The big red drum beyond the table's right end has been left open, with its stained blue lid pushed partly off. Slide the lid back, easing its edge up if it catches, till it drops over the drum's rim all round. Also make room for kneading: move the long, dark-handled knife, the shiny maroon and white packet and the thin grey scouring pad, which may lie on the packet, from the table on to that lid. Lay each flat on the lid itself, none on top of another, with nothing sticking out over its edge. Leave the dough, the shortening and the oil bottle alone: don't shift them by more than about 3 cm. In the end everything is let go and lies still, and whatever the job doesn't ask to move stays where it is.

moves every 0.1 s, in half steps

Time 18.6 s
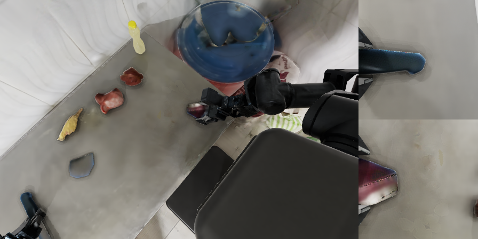C576 R520691305440579514522500597070e630622295 L367689203467586538576500565041e450620144

hold
hold
hold
hold
R501480501 L505476503
R503458503 L508450506500504500490
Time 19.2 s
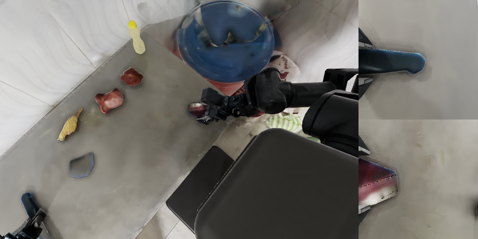C576 R521691305441580514522500597069e630622295 L368689203468587537576500565041e450620144

R506438519500506503490 L521444527501512501490
R518436535500512503490 L536454540503520503490
R524438543501516501490 L551466548501522501490
R513460526501510501490 L530478527500514503490
R515478532503512503490 L531486532500516503490
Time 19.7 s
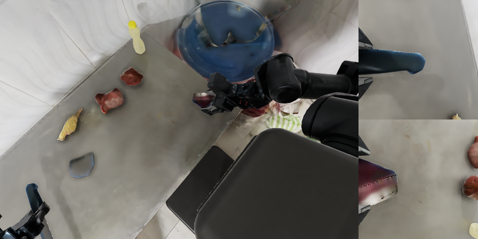C576 R525677313442579519531500595069e634618293 L376679211473587542584500554041e450617141

R527486543501516501490 L544490541500520500490
R532486552501520501490 L556488554500524500490
R535494555500520500490 L555490553501524501490
R536500556499522501490 L555492553501526501490
R535504555499522501490e506510465 L555494553501526501490
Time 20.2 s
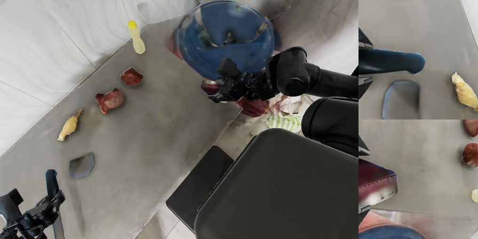C576 R533676326446579529547500588069e637617288 L390678223483587546593500536041e450616141

R534506553500520503490e503514468 L555494553501524501490
R532508554501520501490 L555494553501524501490
R533508556501522501490 L556496554501526501490
R532510554500522503490 L558496556501526501490
R532510554500520503490 L558496556501526501490
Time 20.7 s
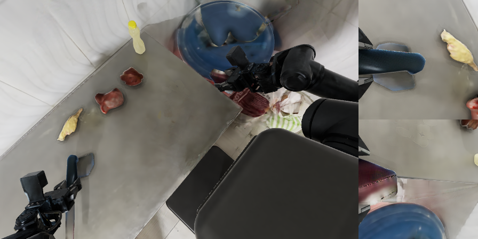C576 R542680339452579538562499579069e637620282 L404679235492587548599500516041e448617143

R532510554501520501490 L558496556503526500490
R531510556501520501490 L558494556503526500490
R529510557500520503490 L559494555501526501490
R529510557500520503490e485524492 L559494555501526501490
R529512557501520501490e484526490 L561496553503526500490
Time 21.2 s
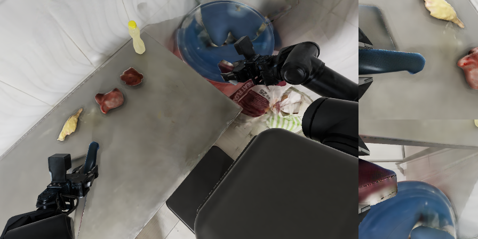C576 R551683351459580544573499568069e636622281 L417679246502587549600500496041e446618148

R528514556503520503490 L561494553503526500490
R528514556503520503490 L561494553503526500490
R529514554500520503490 L561494553501528501490
R529514557501520501490 L562494552500528500490
R528514558503520503490 L563494553501530499490
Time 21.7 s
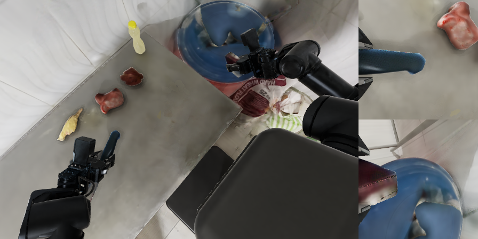C576 R560689365468580552585499553069e632627281 L433679259515587547596499471041e443620158

R528516556503520503490 L561494550503530500490
R528520553501520501490 L559496549501528501490
R525520553501518501490 L560496546501528501490
R522518552503518503490 L561494548503528500490
R525520553503518503490e470524511 L560496546501530499490
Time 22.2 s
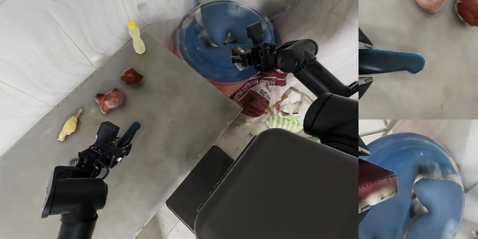C576 R569695378477579557592499539069e627630284 L448679270526587543586500449041e441620168

R525522553500518503490e467524514 L561496545500530500490
R522522552500518503490 L561496545501530501490
R525520555503518503490 L564494545503532500490
R524522554503518503490 L563496543501532501490
R524524551500518503490 L561496542501532501490
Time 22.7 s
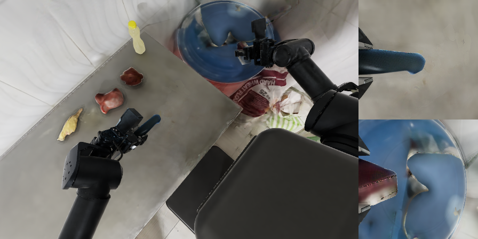C576 R577703389487580559597499523069e620634288 L464679281536587534569500427041e440620182

R522522552501518501490 L566494541500534500490
R522522555503518503490 L564496539500534500490
R522524555503518503490 L563494541503534500490e512502559
R524524554501518501490 L561496539503534500490e515502559
R521524554501518501490 L566498538500534500490
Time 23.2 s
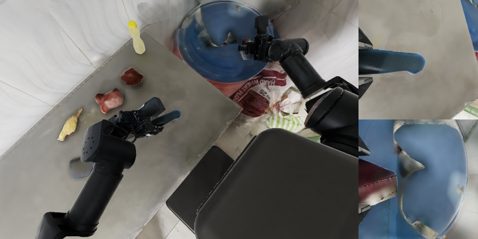C576 R585710400496580560600499508069e613636295 L478678289544587524547500412041e442620195

R518526554503516503490 L564500539500534500490
R518528554503516503490 L563502541500534500490
R518530548503514503490 L559508536500532500490
R513526545503512503490 L553510533501528501490
R507518532501510501490 L537508524501520501490
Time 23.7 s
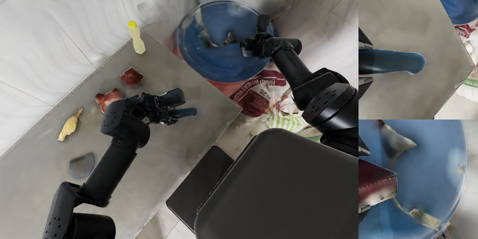C576 R592719410504579561600499495068e603635305 L493680298549587510520500402041e448619211

R500516524501506501490 L525516516500512500490
R496518520 L515524511500508500490
R498518515501502501490 L514526507500508500490
R496512514 L512520505501506499490
R496508514 L510516505
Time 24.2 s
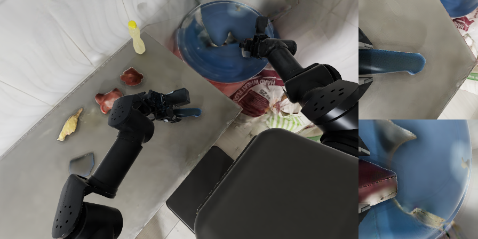C576 R593725413506580560600499492068e597634310 L498685301549587506512500401041e452620216

R495506512504502502490 L508514503500504500490
R496504511 L510512502
R494506508 L510510502500504500490
R494508508 L508510503
R492506509 L508510503500504497490
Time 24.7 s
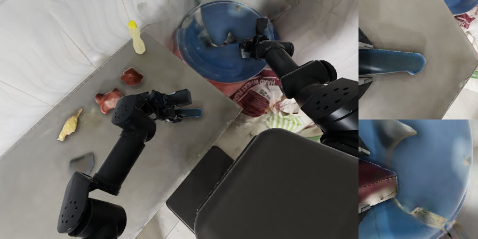C576 R594728414506579561600499491068e593632313 L499688301549587505510500400041e454620217

R492500509 L507504502
R494496508501502501519 L503500500500502500521
R494494508501500501519 L503498500500500500520
R495494507503500500515 L503498500500500500517
R495494507503500500505 L504498502501502499505
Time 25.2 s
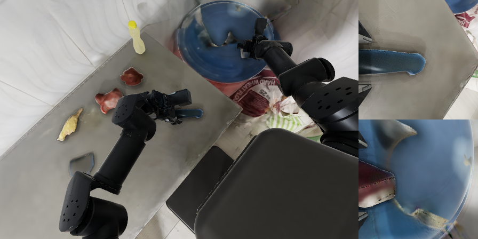C576 R593728415506579561599500490086e591631315 L499689302549587504509500400059e454621218

R497494505 L506498500
R497498503
hold
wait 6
R499472499 L497480500
R499446499 L497460500
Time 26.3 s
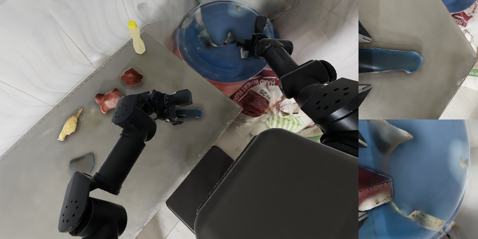C576 R591724415506579561599501489086e594633312 L500687301550586504508500400059e454620217

R498434489501492499500 L483456496
R496436474500488497500 L475464490500498500500
R493438471500488497500 L468470485
R487444464499484499478 L468476485501496501540
R479450458499480499478 L463484485501496501540
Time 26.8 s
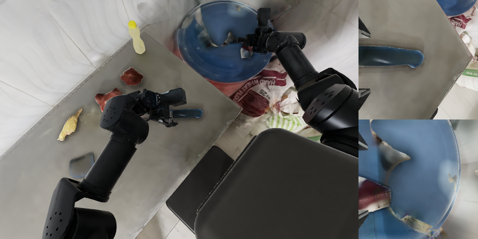C576 R586709409499579561600501500075e608635302 L494679298550586505510500400079e448617213

R479454458500480497484 L463488482500496500531
R475460453500480497495 L457488479500496500513
R469464447499478499500 L452490476
R468468443497476497500 L446492473499496501500
R468470443497476497500e525500468 L446494473
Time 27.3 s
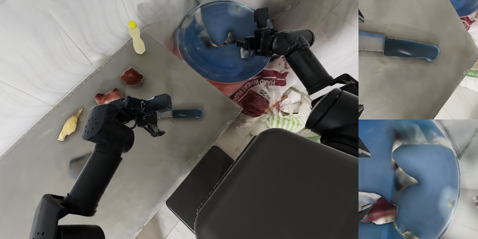C576 R577699397488580559598500520064e617634294 L483677292550586506513500401101e443616205

R464472444500476497500e523500469 L446496473501496501500
R461472444500476500500 L445498474501494501500
R461478441499474499500 L446500473
R464478441499474499500 L448500471500496500500
R461478441499474499500 L448502471500494500500
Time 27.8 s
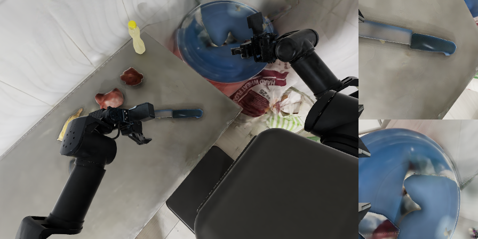C576 R567692384475580555592501540064e623632289 L470677285549587509516500401101e438614196

R461480441497476497500 L446502473500494500500
R461480441497474497500 L446502473
R460480439499474499500 L445502471497494500500
R458484438499474499500e512494487 L444502470499494501500
R457488436499474499500e509496489 L445500471500494500500
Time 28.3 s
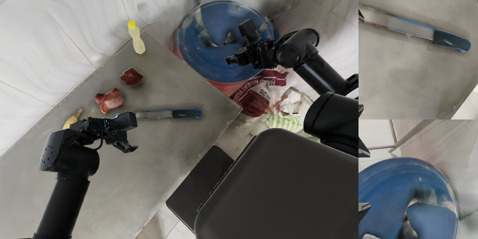C576 R556686370464580548581500559064e627629287 L457677278549587510520500402101e436612188

R456486438499474499500 L444502472
R459488435497474497500 L444502472500494500500
R458488438497474497500 L445502471499494501500
R458488438499474499500 L445500471499494501500
R457490436500474497500 L445500471e500502479
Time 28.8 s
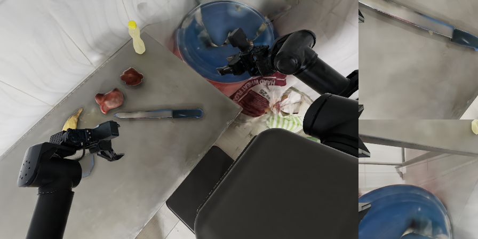C576 R545682355455581539566500575064e629627287 L444677271548587512523500403101e434610182

R459490435500474497500 L442500471500494500500e500504479
R457490436499474499500 L445502471500492500500
R458492438497474497500e495498512 L445500471500494500500
R457492436499474496500e492500515 L445500471500496500500
R453488440500474500500 L445500471499494501500
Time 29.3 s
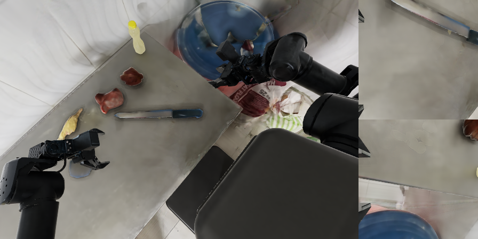C576 R535680341450582529550500587064e629626290 L433678264548586514527500404101e434610178

R454488439500474500500 L444498472499494501500
R456490438500474497500 L444498472500494500500
R454490439500474497500 L442498471500494500500
R453488440500474500500 L444500470
R454490439500474500500 L444498472500494500500
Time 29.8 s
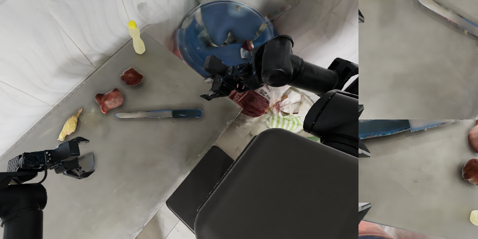C576 R522677324445582516528500596064e625625297 L418678256548586515530500405101e433608177

R454490439501474499500 L444498472500492500500
R454490439501474499500 L445498474500494500500
R455490443500474500500e468496542 L449498476
R463492452500478500500e471492542 L456498480499496501500
R472494469501484499500 L465498485
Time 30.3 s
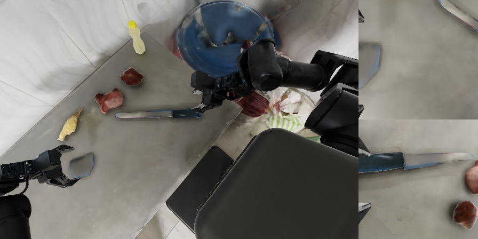C576 R513676311444583505509501600064e619626305 L407678250547587517534500406101e433608179

R476496473501488499500 L471496488500496500500
R480496478501490499500 L475498490
R483496478500490500500e486488526 L479498492
R487496482500492500500e490482528 L485498495
R493500493501494499500 L486498496
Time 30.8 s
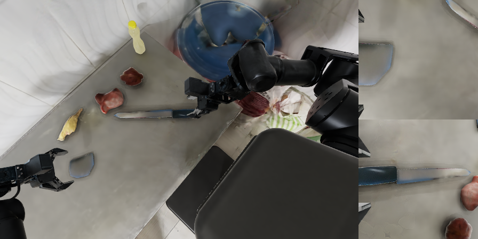C576 R508675305444583500500500600064e613625310 L402677247547587517535500406101e433607183

R492500491 L489498496500498500500
R494500490501496499500 L489498496
R494500490501494499500e492488518 L489498496
R494500490e493482522 L489498496
R497502497 L493496498e496490501
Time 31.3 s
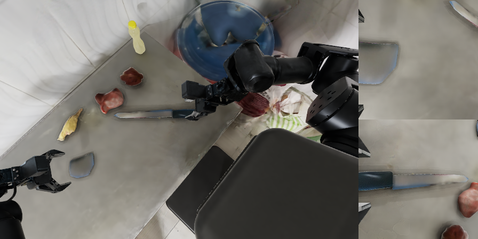C576 R506674303444583499497500600064e611624313 L400677246547586518536500407101e433607185

L496498501e496490496
L495500497
R503502500 Le499500493
R503502500 Le499500493
Le498500491
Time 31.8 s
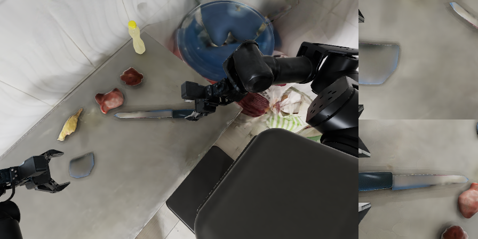C576 R506674302444583499497500600064e611624313 L399677246547586518536500407101e433606186

Le499500490
Le499500490
Le499500490
Le499500490
Le499500490
R487526501500498500500 L514526504498500504500e500506482
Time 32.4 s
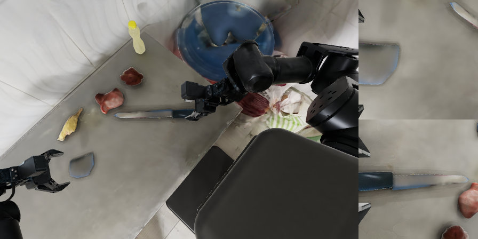C576 R506675303444583499497499600064e611624313 L399678247546587518536500407101e433607186

R477546501 L524546509497502508500e503512476
R475546496 L531550505495504510500
R478534496 L522538504498504507500
R480526496 L518530503
R483522496 L514526504
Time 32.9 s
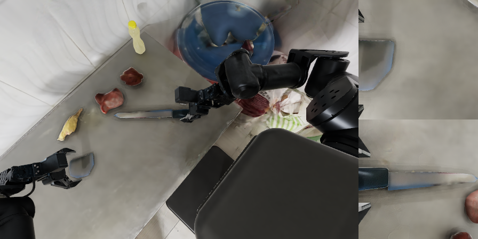C576 R501684303445583499496499600064e607627312 L404687248541590516535501406101e434609183

R485518498 L513522502
R487514498 L508518501
R489510496 L507516502
R490508498 L507514502
R492506499 L506510500
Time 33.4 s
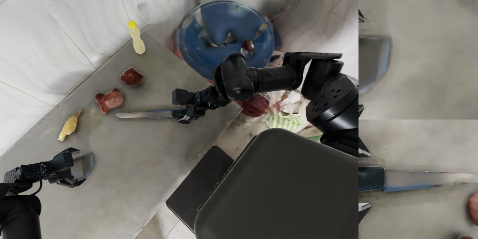C576 R499688303445583498496499600064e605629312 L406691249541590516534500406101e435611184

R492506499 L506508500
R492508497 L504510502
R492506497 L504510502
R493502498497500500460 L504508502499500501470
R494500500499500501460 L503504500499500501470
